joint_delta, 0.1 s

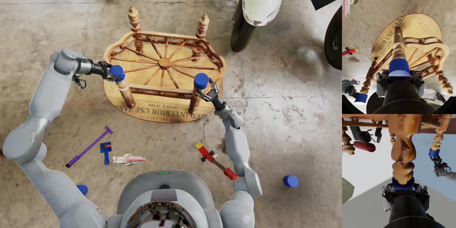R joints -38 63 13 59 -125 -33 56, 639 -188 487, 62 64 46, -71 70 0, 75. L joints -32 -44 66 -53 129 -27 -60, 691 247 475, 29 -54 -79, 86 51 -3, 75. Camera 149 -5 1426, 31 -3 -95, -1 -100 2

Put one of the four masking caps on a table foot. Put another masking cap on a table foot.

R501509508487498497509489 L500498512500485510510488
